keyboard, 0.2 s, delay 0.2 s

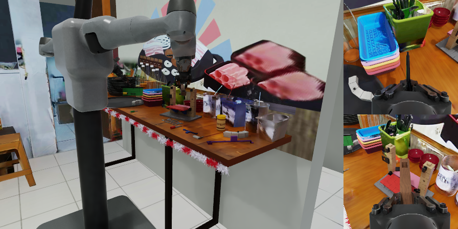R 65 183 1320, 0 64 76, 100 -3 2, 26. L -287 230 1690, 66 74 16, 24 -1 -97, 9. Camera 399, 0 25 97, 100 -1 0

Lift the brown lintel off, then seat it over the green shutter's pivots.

R> s1 x14 L> d36 r9 s31 k1 e4 l1 x9
